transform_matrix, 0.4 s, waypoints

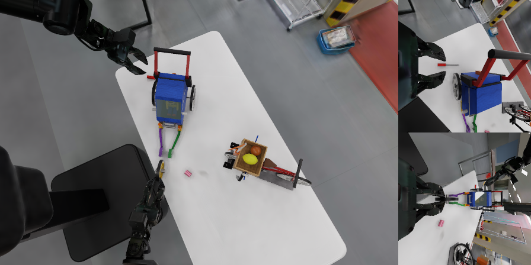R 298 -89 80, 48 74 -46, 84 -55 0, 12. L 434 379 124, 44 -19 -88, -55 -83 -9, 35. Camera 449 -166 899, 10 22 -97, 91 -42 0
right matrix: 0.253 0.837 0.484 0.298 0.385 -0.547 0.743 -0.089 0.887 -0.002 -0.461 0.080; gripper: 0.012
left matrix: 0.706 -0.555 0.440 0.434 -0.528 -0.827 -0.195 0.379 0.472 -0.095 -0.877 0.124; gripper: 0.035

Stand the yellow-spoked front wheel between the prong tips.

right gripper: 0.000
left matrix: 0.380 -0.524 0.762 0.442 -0.558 -0.787 -0.263 0.313 0.738 -0.325 -0.592 0.268; gripper: 0.036
